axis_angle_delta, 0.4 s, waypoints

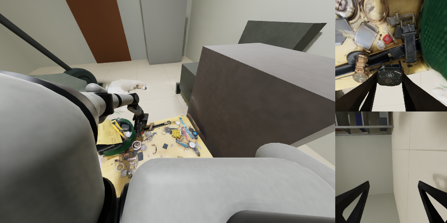R -250 -452 -122, -99 -1 -11, 11 -1 -99, 89. L 503 245 38, -1 -2 -100, 2 100 -2, 42. Base. Camera 64 59 629, 70 -1 -71, 0 -100 1

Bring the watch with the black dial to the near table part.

right position: 0.0 0.0 0.0
left position: 0.1 0.4 0.3; rotation: 0.76 -0.45 0.47 0.4; gripper: 3.7
base: 0.0 0.0 0.0
